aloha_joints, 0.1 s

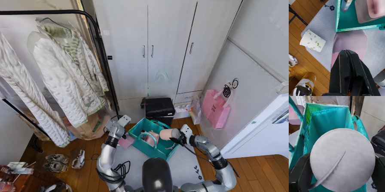R joints -52 -91 1 -13 90 53 32, 302 -127 287, 54 71 -44, 78 -63 -6, 62. L joints -139 58 -104 32 -54 74 -75, 338 168 260, 24 -29 -93, -67 -74 6, 0. Camera -68 68 1039, 67 -3 -74, -4 -100 1
[-2.425, 1.005, -1.808, 0.565, -0.935, 1.298, -1.300, 0.00, -0.905, -1.580, 0.013, -0.233, 1.570, 0.932, 0.566, 0.76]

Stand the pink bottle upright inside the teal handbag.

[-2.425, 1.005, -1.808, 0.565, -0.935, 1.298, -1.300, 0.00, -1.212, -1.449, 0.306, -0.251, 1.473, 1.119, 0.478, 0.26]
